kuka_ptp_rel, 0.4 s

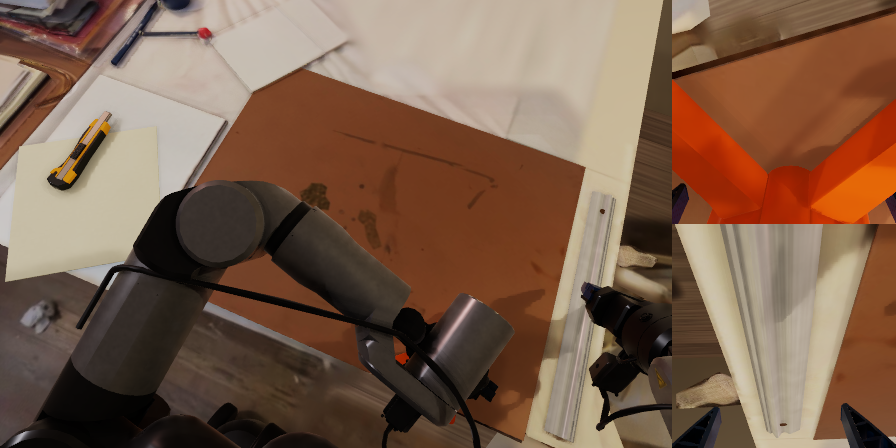R joints -104 -82 94 -94 89 -50 -58, 554 -270 75, 55 11 -83, -16 99 2, 63. L joints -117 30 -82 -99 -84 -71 1, 333 -98 26, 19 -14 -97, 15 98 -11, 98. Camera 165 18 744, 35 20 -92, 54 -84 2

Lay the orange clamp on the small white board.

R: GRIP(63.7)
L: PTP_REL {A1 0.09, A2 -0.18, A3 -0.11, A4 0.24, A5 -0.10, A6 0.07, A7 0.10}
L: GRIP(94.4)
